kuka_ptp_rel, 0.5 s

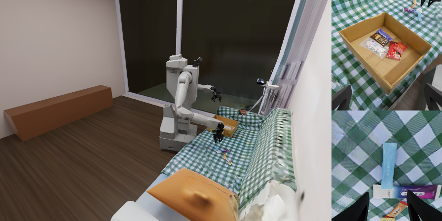R joints -3 -54 24 88 44 17 72, 457 -456 93, 0 -1 -100, 86 51 -1, 48. L joints -16 48 -3 -122 24 34 47, 427 193 322, 33 -75 -57, -88 -46 9, 89. Torso joints -508. Base. Camera 313 -1976 1154, -26 86 -43, 96 29 0

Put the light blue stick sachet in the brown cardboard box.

R: PTP_REL {A1 -0.92, A2 1.95, A3 0.95, A4 -3.63, A5 1.91, A6 0.07, A7 -2.56}
R: GRIP(47.5)
